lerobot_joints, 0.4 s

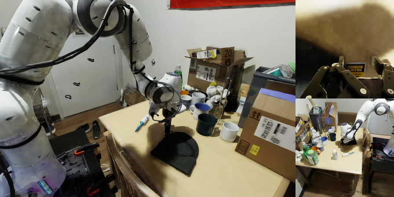R joints -2 36 0 -117 0 153 43, 589 -13 14, -1 1 -100, 71 71 0, 62. Camera 108 -485 579, 52 72 -47, 82 -58 2
{"j1.pos": -1.5, "j2.pos": 36.3, "j3.pos": 0.0, "j4.pos": -116.6, "j5.pos": -0.2, "j6.pos": 153.3, "j7.pos": 42.9, "grip.pos": 73}

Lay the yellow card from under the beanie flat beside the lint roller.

{"j1.pos": -0.4, "j2.pos": 35.1, "j3.pos": -0.4, "j4.pos": -118.3, "j5.pos": -0.5, "j6.pos": 154.0, "j7.pos": 43.7, "grip.pos": 73}
